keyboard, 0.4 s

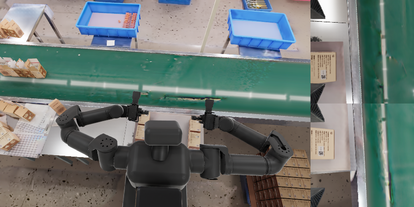R 340 1145 532, 5 88 48, 99 1 -12, 108. L -100 1143 586, 7 87 48, 99 -1 -14, 108. Camera 1343, 1 87 49, 100 -1 0

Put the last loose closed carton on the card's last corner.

R> d53 r37 w34 x1 L> a47 r38 w41
